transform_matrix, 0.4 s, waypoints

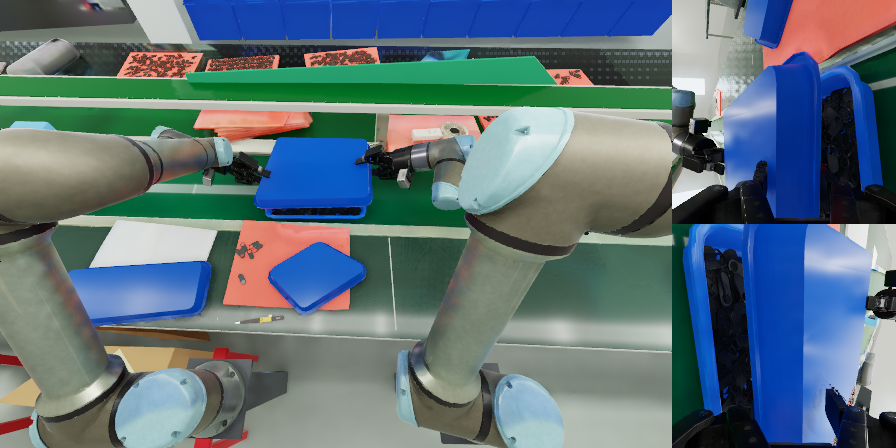R 635 -67 81, 24 83 -50, 4 50 86, 58. L 595 244 76, -15 -91 -40, 6 39 -92, 44. Camera 65 -1 754, 47 2 -88, 1 -100 -2
right matrix: -0.970 0.038 0.240 0.635 0.226 0.503 0.834 -0.067 -0.089 0.864 -0.496 0.081; gripper: 0.058
left matrix: -0.987 0.063 -0.151 0.595 0.164 0.391 -0.906 0.244 0.002 -0.918 -0.396 0.076; gripper: 0.044

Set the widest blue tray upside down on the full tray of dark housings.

right matrix: -0.971 0.038 0.238 0.636 0.225 0.498 0.837 -0.064 -0.087 0.866 -0.492 0.067; gripper: 0.057
left matrix: -0.987 0.062 -0.151 0.596 0.163 0.390 -0.906 0.246 0.003 -0.919 -0.395 0.064; gripper: 0.005
